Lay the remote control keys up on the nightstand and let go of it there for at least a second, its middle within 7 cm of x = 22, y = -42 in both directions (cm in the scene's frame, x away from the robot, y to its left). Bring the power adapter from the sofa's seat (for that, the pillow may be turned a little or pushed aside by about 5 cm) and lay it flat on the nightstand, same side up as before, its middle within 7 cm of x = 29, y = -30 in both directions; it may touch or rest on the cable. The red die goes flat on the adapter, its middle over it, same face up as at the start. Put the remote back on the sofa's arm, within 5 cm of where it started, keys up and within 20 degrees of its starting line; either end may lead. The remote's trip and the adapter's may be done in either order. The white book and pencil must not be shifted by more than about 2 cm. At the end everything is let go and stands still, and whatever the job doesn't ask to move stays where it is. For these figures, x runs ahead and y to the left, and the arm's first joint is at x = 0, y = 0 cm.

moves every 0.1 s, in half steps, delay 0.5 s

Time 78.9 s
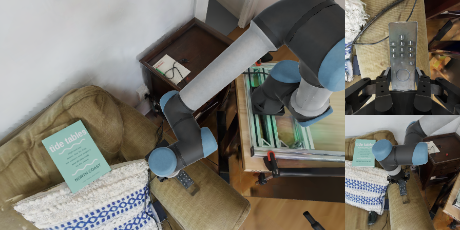C562 R504712301515597516574478563040

hold
R497500505
R486500520
R472502544498500499490
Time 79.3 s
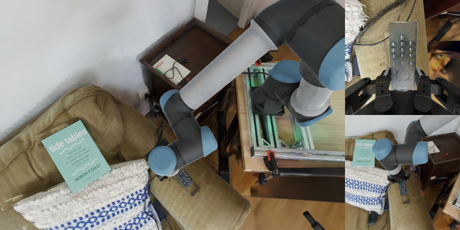C562 R503712302515597517574478563040

R455502576496500499490
R438504612492500497490
R424504647489500498490
R415504684487500498490
R412504716486500500490
R416504750486498500490
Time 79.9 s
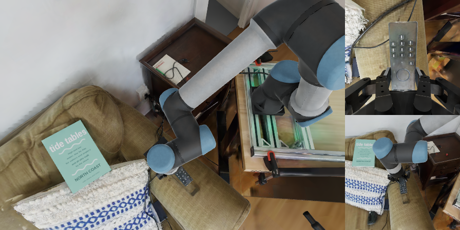C562 R501712305516597516574477563040

R438504700489498502490
R449504720489498502490
R462504743488500504490
R475506784487500505490
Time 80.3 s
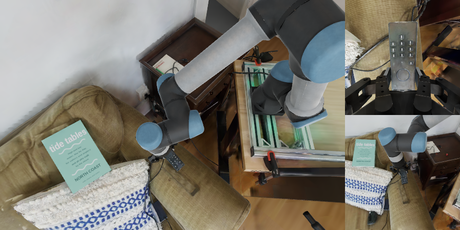C562 R492713324517598512574479564040

R485504730488500504490
R504504752488500507490
R523504770488498507490
R524502716491498506490
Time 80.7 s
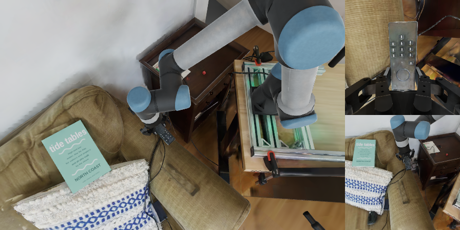C562 R484714351517598507574483565040

R547504743492498509490
R572504760492498509490
R562502707494498508490
R587504727494498508490
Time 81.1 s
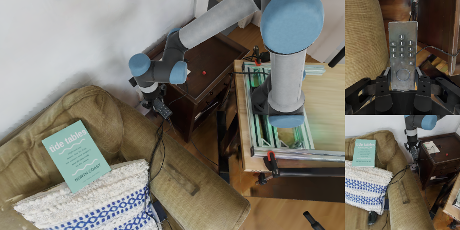C562 R483714382515599502574487566040

R615504736495498511490
R595502686496498509490
R622502700498498511490
R644502700499498509490
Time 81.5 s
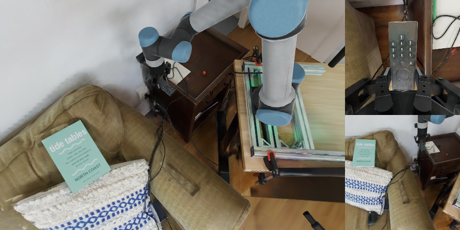C562 R489715413512599499573492567040

R672502710500498510490
R640502664502498508490
R653502656502498508490
R662502642502498508490
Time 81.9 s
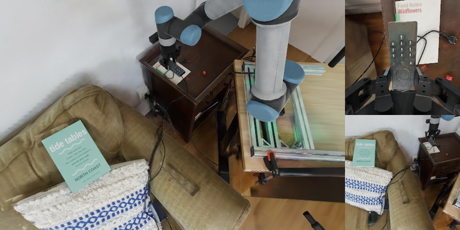C562 R501715438509600497573496568040

R677502638503498509490
R685502629504498508490
R679502613504498508490
R666500594505498506490
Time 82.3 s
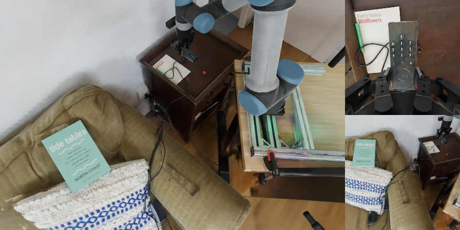C562 R519716461505600497573499569040

R643500574504498505490
R615500555
R583500538
R552500523
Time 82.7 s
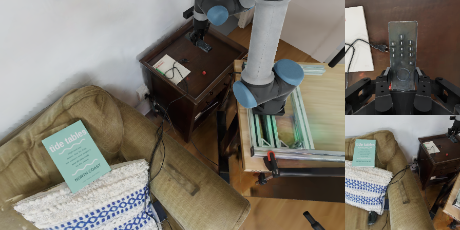C562 R540716477502600497572500569040

R530500513
R514498507
R505498503
hold
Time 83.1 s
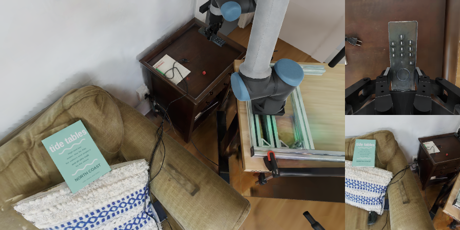C562 R557716486500600499571501570040

hold
hold
R498516503
R497560508501502498490
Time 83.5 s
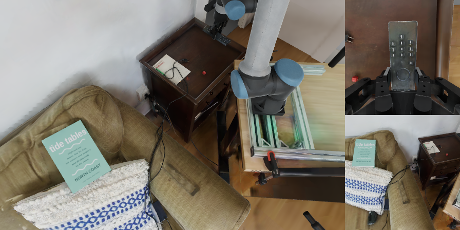C562 R561716487500600499571501570040

R496616509
R497664505502502497490
R498684496
R500664490
R501618488
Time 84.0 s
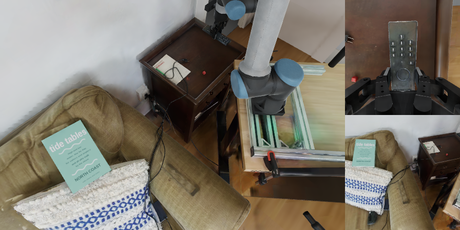C562 R561717487500600499571501570040

R501574488
R501542491
R500522493
R499512494
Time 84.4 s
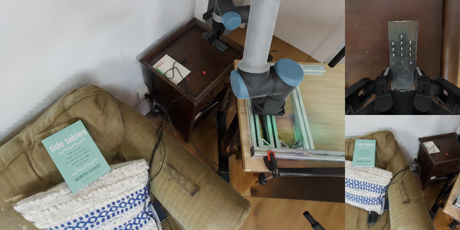C562 R560736489501600500572499569040

R501508496
R499504497
hold
hold
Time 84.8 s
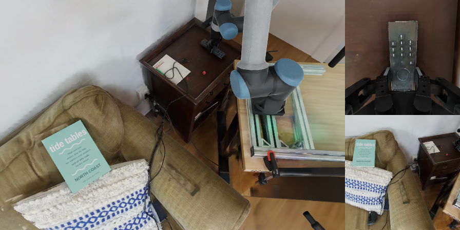C562 R561744488501600501572499569040

hold
hold
hold
R499496502
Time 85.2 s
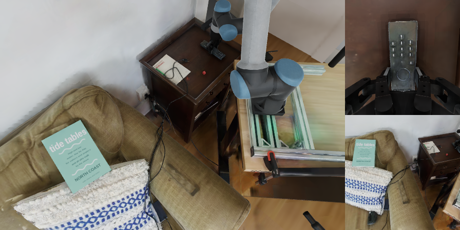C562 R561745487501600500572499569040

R501496503
R501496503
hold
R501498503501500498522
R499498502501500498522
R499498502501500498522
R499498502500500500522
R500490500500500500521
R500480500500500500507
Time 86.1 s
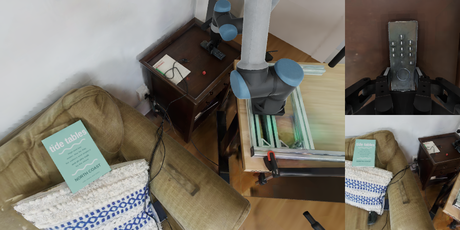C562 R561745487501600500572499569040

R500458500
R500438500
R491416474502506501460
R482398452502510504460
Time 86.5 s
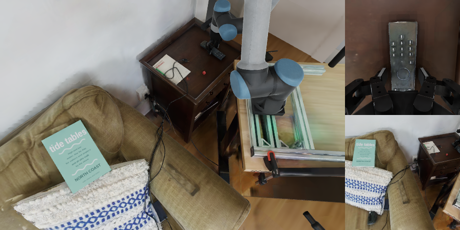C562 R561745487502600501572498569062

R469392421502516504460
R461390398504520505490
R455396382504520505460
R452400372504522505461
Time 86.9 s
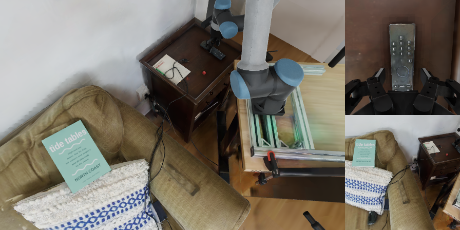C562 R560739487502600501572498569062

R451404367505522506475
R450408364505522506478
R448410363505522506484
R447414362504522508500
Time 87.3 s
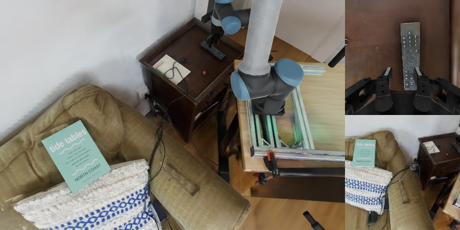C562 R557725479500600503577498564025

R448416360503522507500
R448416360503522507500
R454426372504520505500
R460434385504518505499
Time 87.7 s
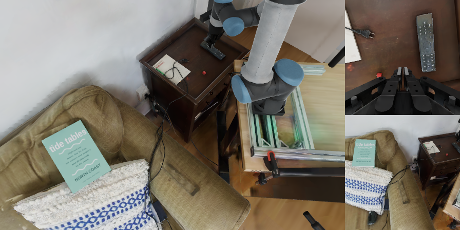C562 R550713463498600506582498557001

R472456418502512504499
R482474444501508503499
R493488468
R498498482
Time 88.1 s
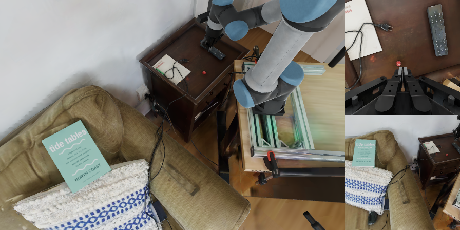C562 R544702447496600508587500549001

R501502488
R500504493
R502504494
R501504496
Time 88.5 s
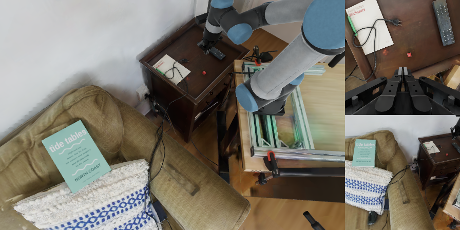C562 R540696438495599510590500544001

hold
hold
hold
hold
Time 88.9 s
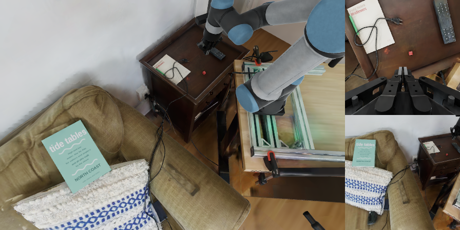C562 R540696437495599509590501544001

R496500502
R488498499
R476494496499502497499
R458490491
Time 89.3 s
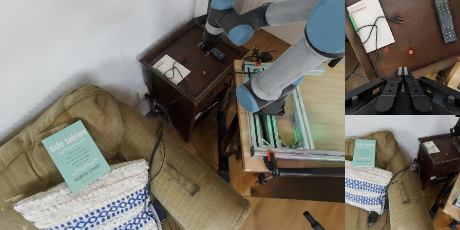C562 R540697436495600509590501544001

R439488483499504494499
R420486475499506494499
R400484463497506493499
R381484450498508492499
R367484433500508490499
R350486414502510489499
R339490392504510491499
